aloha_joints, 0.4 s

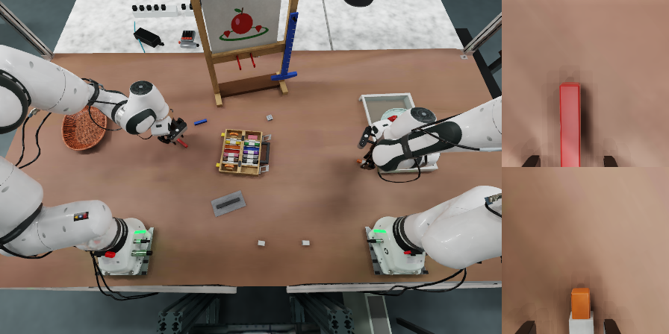R joints 36 -2 -28 -171 4 168 -56, 307 -479 31, -1 2 -100, 88 -47 -2, 48. L joints 13 20 -27 -142 27 159 90, 443 381 15, 0 0 -100, -78 63 0, 45. Camera -58 18 928, 36 1 -93, 0 -100 -1
[0.227, 0.357, -0.472, -2.486, 0.473, 2.777, 1.572, 0.50, 0.630, -0.035, -0.480, -2.979, 0.066, 2.939, -0.983, 0.53]

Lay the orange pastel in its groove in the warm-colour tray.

[0.227, 0.357, -0.472, -2.486, 0.473, 2.777, 1.572, 0.49, 0.649, 0.000, -0.500, -2.974, 0.064, 2.977, -0.981, 0.54]
